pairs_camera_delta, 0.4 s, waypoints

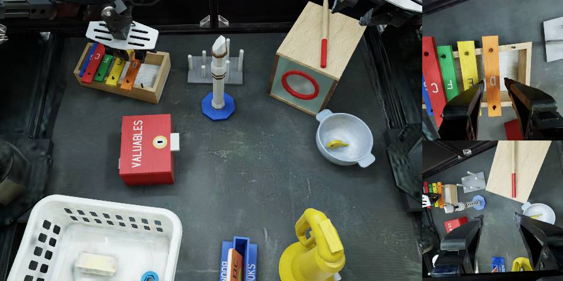R 224 -203 593, -25 1 97, 92 30 23, 45. L -181 -193 871, 8 21 97, 97 19 -12, 30. Camera 770, -1 -45 -89

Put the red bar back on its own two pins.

R: position x=+0 y=+0 z=+0 rotation rx=+0.0 ry=-0.1 rz=+0.0 | L: position x=-49 y=-16 z=-15 rotation rx=-0.5 ry=-0.6 rz=+0.3 grip=+5
